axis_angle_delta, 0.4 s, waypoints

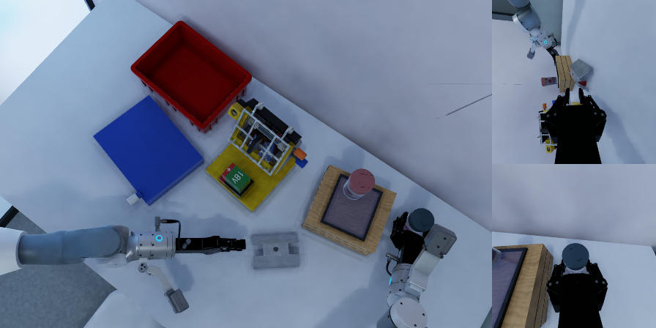R 736 -349 42, 85 17 -51, 19 -98 -1, 47. L 463 -65 60, 61 -75 -27, -19 20 -96, 22. Camera 383 -143 1030, 23 17 -96, 60 -80 0

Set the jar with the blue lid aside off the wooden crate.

right position: 0.1 -0.5 -0.3; rotation: 0.47 -0.81 -0.35 0.1; gripper: 0.2
left position: -0.3 -0.6 0.0; rotation: 0.68 -0.50 -0.53 1.9; gripper: 2.2
